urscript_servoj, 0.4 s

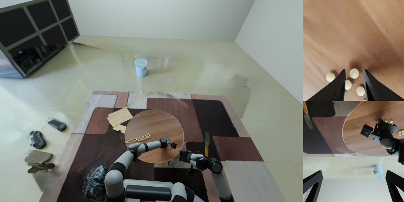R joints 49 77 111 -141 19 -68 -90, 278 -256 335, 57 -2 -82, 1 100 -2, 89. L joints -46 -10 -74 -60 -21 42 -55, 473 -132 19, 14 -9 -99, -94 30 -16, 25. Camera -82 5 1218, 69 1 -72, 6 -100 4
servoj([0.8607, 1.3367, 1.9449, -2.4656, 0.3280, -1.1859, -1.5640]) # right
rq_move(2) # right
servoj([-0.8089, -0.1662, -1.2920, -1.0388, -0.3731, 0.7314, -0.9521]) # left
rq_move(183) # left

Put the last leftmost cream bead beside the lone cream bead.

rq_move(3) # right
servoj([-0.8470, -0.1280, -1.2951, -1.1147, -0.3481, 0.7730, -0.9704]) # left
rq_move(179) # left
